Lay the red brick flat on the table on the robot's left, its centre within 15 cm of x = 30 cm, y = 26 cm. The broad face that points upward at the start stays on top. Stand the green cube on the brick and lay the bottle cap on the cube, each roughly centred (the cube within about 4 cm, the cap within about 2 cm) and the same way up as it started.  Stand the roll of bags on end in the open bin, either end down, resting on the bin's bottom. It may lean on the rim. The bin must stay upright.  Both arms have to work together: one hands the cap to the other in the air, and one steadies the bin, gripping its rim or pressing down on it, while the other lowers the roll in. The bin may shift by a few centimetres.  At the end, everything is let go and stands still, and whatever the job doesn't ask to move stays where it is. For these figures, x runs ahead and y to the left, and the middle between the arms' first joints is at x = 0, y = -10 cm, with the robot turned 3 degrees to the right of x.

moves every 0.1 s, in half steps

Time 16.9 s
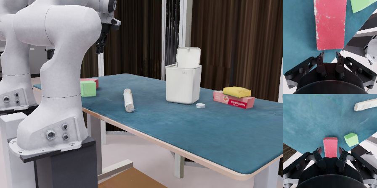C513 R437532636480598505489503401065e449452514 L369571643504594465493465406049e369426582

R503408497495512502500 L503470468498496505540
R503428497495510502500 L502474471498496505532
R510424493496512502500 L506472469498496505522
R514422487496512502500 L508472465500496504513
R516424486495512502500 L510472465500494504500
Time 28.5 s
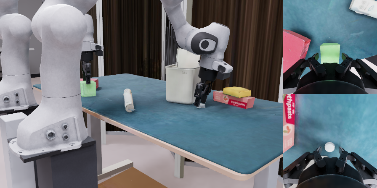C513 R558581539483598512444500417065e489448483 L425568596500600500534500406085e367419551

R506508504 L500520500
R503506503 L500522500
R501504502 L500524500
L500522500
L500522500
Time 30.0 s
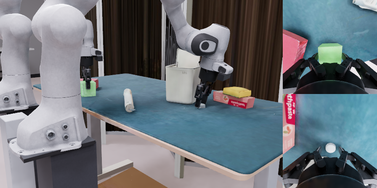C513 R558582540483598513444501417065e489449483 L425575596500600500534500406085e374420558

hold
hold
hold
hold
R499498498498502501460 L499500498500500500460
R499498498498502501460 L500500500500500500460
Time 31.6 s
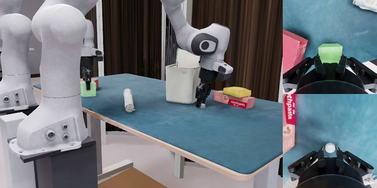C513 R558582540483598512443501418037e489449483 L425575596500600500534500406059e374420558

hold
hold
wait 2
R505494496 L497496499
R506488493 L499492498
R511468486 L498486501
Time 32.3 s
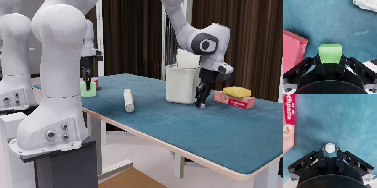C513 R558582540482598512443500418037e489448483 L425575596500600500534500406059e374420558

R514448483 L498478501
R507424477502504499490 L498468501
R497408475502508499490 L496460502
R489418476502508499490 L496458502
R471418474502510499490 L494454505500502500490
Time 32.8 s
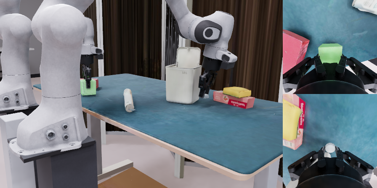C513 R561569537483598512441500419037e485443480 L425572597500600500534500406059e371419555

R456420471500512500490 L491452509500504500490
R447416469500514500490 L488450512499506498490
R455438474500512500490 L488458508497506499490
R453434473502512499490 L487458510497508499490
R449432475500514500490 L486458513497508499490
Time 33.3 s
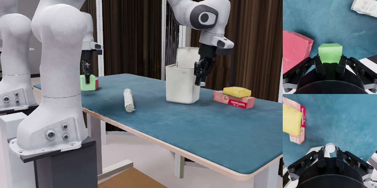C513 R555556534484598514435500424037e476434474 L424567599500600501532501405059e366419551

R444424473500516500490 L485454516497510499490
R451436478502512499490 L488460512497508499490
R446432478501512497490 L485458520497510499490
R442430478501514497490 L484458527497512499490
R437426478500516500490 L481458535497514499490
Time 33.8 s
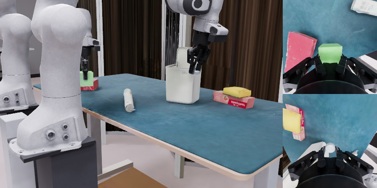C513 R548543532485598515428500430037e466427469 L422562603500600501528501404059e361418548

R426428492500518500490 L477458546498516501490
R417434505499520498490 L473460552498520501490
R423452509501518497490 L476464548498518501490
R417472525501516497490 L476468548498518501490
R415488534499516498490 L475472546498518501490
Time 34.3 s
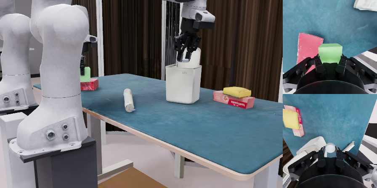C513 R536532534486598517421499439037e455422463 L417558612501600501520501402059e359418547

R413498546499518498490 L476474548498520501490
R438502537500514496490 L481478535498516501490
R441504540502514495490 L482482537498514501490
R443506543504514494490 L481486540498516501490
R433506550504516494490 L476488548496518502490
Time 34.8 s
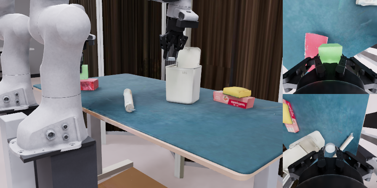C513 R524532543487598516416497446037e450420462 L413556619501600502512501401059e358418548

R445506543504514494490 L481490541496514502490
R440504547504514494490 L480494544497514503490
R436504549504516494490 L480496544497516503490
R431504556506518493490 L478498549497518503490
R443504543506514493490 L483498541496514502490
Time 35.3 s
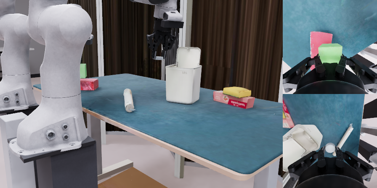C513 R512532553489598516411498454037e447420462 L409556626501600502505502400059e358418551

R445504547506514495490 L482498543496514502490
R444504552505516496490 L482498543496514502490
R440504560505518496490 L480498548496516502490
R452504548505514496490 L485498540497512503490
R456506557505514496490 L487502534497512503490
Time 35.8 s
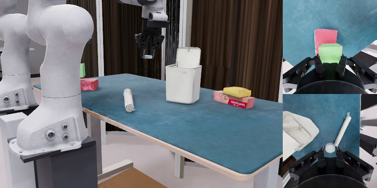C513 R501531562490598518408498462037e444420464 L405556632501600502499502400059e360418555

R463508563505516496490 L490506531497512503490
R462508576504516494490 L490508531496512502490
R473510567504512494490 L493506527496510502490
R474512578503512497490 L493508527498508501490
R476512588503514497490 L496508526498508501490
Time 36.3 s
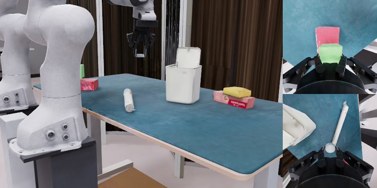C513 R493531572493598518404499471037e444420466 L403558635500600501494501400059e362419558

R475512599503516497490 L496510526498508501490
R482514587504512498490 L497508523499506498490
R478514591504512498490 L501510522
R478514596504514498490 L502512519
R476512601505514498490 L505512515
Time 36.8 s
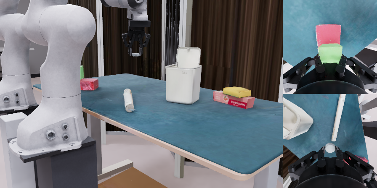C513 R487531585496598518402499480037e447423473 L402560637499600500493500400059e363419560

R477512590505512498490 L507510515
R480512582506510499490 L507508515
R485512573506510499490 L507506515
R488510569506508499490 L508504514
R490508564505506498490 L508504514
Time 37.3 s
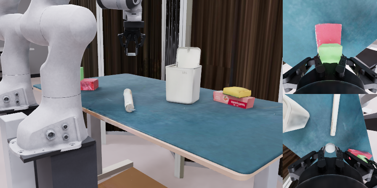C513 R483531595497598519401500486037e450425479 L402562637499600500493500400059e364420562

R491508557504504498490 L508502514
R492508550504504500490 L508502512
R494510540 L508502512
R496508535 L508502512
R496508535504502498490 L508504512
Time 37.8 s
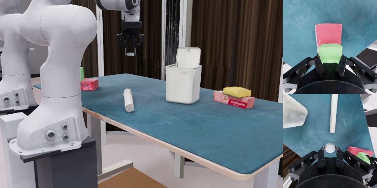C513 R481531600498598519401500489037e451427482 L402562637499600500492500400059e365420562

R492508536 L508504512
R491506537504502498490 L507504510
R493508532 L507504510
R497508528 L506504508
R501508522 L505502506
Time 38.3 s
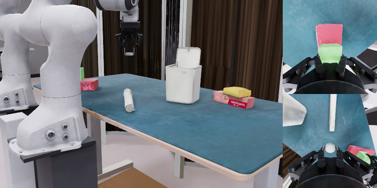C513 R480531602499598519400500490037e451427483 L402563638500600500492500400059e365420563

R503506521 L504502505
R502506519 L503502503
R502506519
R501506517
R499506513
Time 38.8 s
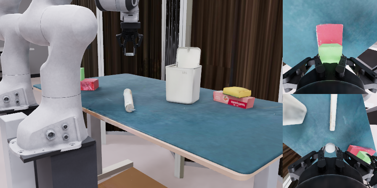C513 R480532604499598520400501490037e452428484 L402563639501600500492500400059e366420564

R498504510
R498502505
hold
hold
R501496497
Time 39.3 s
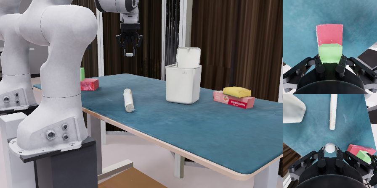C513 R480533605499598521401501490037e452429485 L403563639501600500491500400059e366420564

R503498497
R503498497
R503498497
R501498497
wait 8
L499500498498500501526
L499500498498500501526
L499500498498500501526
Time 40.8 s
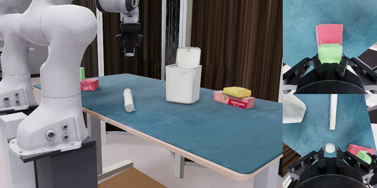C513 R480532605499598521401501490037e452428485 L403563639501600500491500400071e366420564

L499498498498502501519
L500496500500502500510
L500496500
L500496500
L500496500
L500496500
L500496500
L500496500
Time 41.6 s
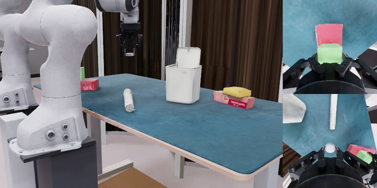C513 R480532605499598521401501490037e452428485 L403563639501600500491500400085e366420564

L500496500
L500484500
L500474500
L504448498501498497500
L509426496500498496500
L524418485501498487492
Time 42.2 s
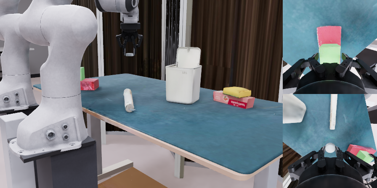C513 R480532605499598521401501490037e452428485 L404557639502600499491499400084e363419560

L539418476502496475492
L559438460501494462494
L569458449502494455500
L572476441500494452500
L573484443503494448500
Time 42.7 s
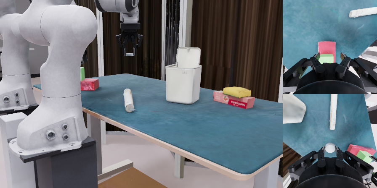C513 R480532605499598521401501490037e452428485 L417547632526596498494500400077e354418552

L575488446505492447500
L572488450505492447500
L571486453506490449500
L569484453506490449500
L568480456506490449500
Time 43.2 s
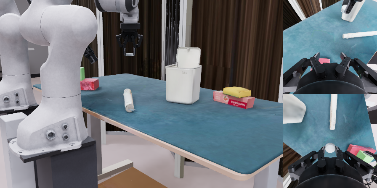C513 R480532605499598521401501490037e452428485 L434544622559581499498500400077e347419554

L566476457506490451500
L562472459505490452500
L562468463505490454500
L563464469505490452500
L567462469504490450500
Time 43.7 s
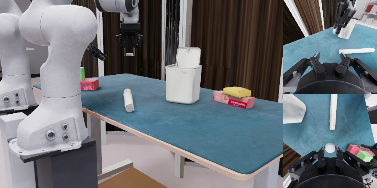C513 R480532605499598521401501490037e452428485 L449538612583556503503501400077e342421560

L566466472504490450500
L566472470503490453500
L563484469503492457500
L562494467502492462500
L566508477500494471500
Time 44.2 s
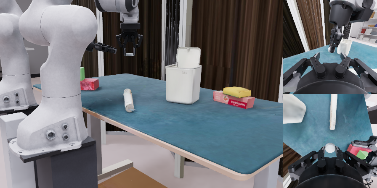C513 R480532605499598521401501490037e452428485 L465528605597523507508500400077e347420561

L564520486501494482500
L549530496501496493500
L543536507
L540536510
L536534512501498506500
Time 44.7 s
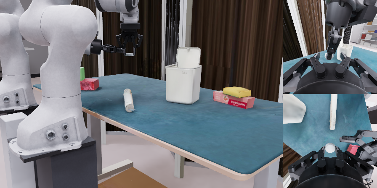C513 R480532605499598521401501490037e452428485 L474528603599514509509499400077e360419562

L534534511501500506500
L524534509501500506500
L519534507499500507500
L518534505497500508500
L518532505497498508500
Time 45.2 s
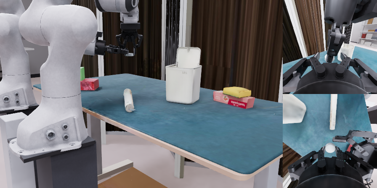C513 R480532605499598521401501490037e452428485 L479529603599514509509501400077e367420561

L520530504496498506500
L515530504496498506500
L511530504496500506500
L509530505494500507500
L504530505494500507500
